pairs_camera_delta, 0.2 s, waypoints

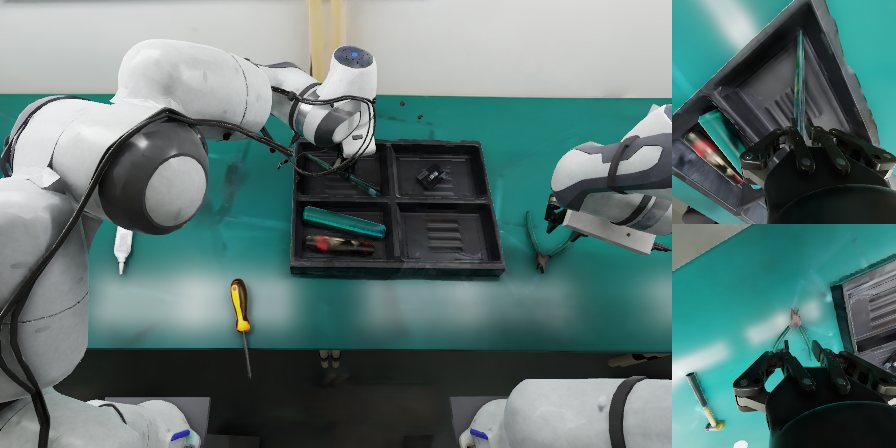R 475 16 850, -1 47 88, -91 -36 19, 44. L 31 -126 994, -1 47 88, 58 -72 39, 20. Camera 847, 1 -47 -88

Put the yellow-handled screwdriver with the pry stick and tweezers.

R: position x=+0 y=+0 z=+0 grip=+1 | L: position x=-1 y=-8 z=-18 rotation rx=-0.1 ry=-0.1 rz=-0.3 grip=+4
